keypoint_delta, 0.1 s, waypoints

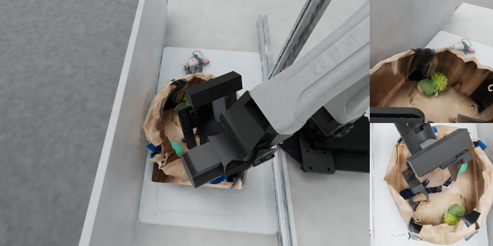R 42 477 251, -34 50 79, 91 -3 41, 74. Camera 551, 0 89 46, 100 -1 0

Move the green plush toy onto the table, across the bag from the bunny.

R502498504505494507498496500
